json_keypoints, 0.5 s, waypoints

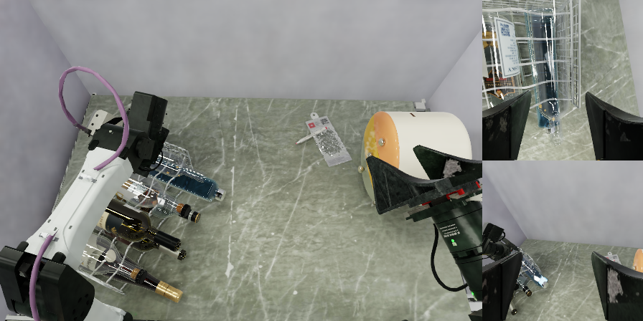R 237 -198 487, 91 37 18, 40 -88 -26, 87. L 404 265 213, 52 40 -75, 84 -38 37, 68. Camera -14 12 900, 50 3 -87, 4 -100 -2
{"right": {"points": [127.7, -241.6, 465.1, 215.7, -150.8, 500.8, 258.8, -244.4, 473.2]}, "left": {"points": [341.5, 216.6, 302.9, 440.8, 248.3, 229.0, 366.6, 282.1, 196.1]}}

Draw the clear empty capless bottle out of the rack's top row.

{"right": {"points": [127.7, -241.6, 465.2, 215.7, -150.9, 500.9, 258.8, -244.4, 473.3]}, "left": {"points": [345.6, 219.1, 307.2, 444.2, 252.0, 232.8, 369.0, 283.3, 199.2]}}
